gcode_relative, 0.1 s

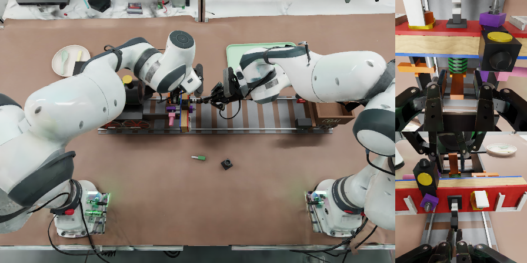R 390 -10 140, 2 82 -58, 100 -2 1, 4. L 379 128 186, 3 17 -98, -100 -1 -3, 39. Camera -92 21 1039, 35 1 -94, 0 -100 -1

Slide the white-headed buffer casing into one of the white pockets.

T1 G91 G1 X0.0 Y0.0 Z0.0 A0.0 B0.0 C0.0 S3.9
T2 G91 G1 X0.6 Y-1.1 Z11.2 A0.1 B-0.1 C0.2 S39.1
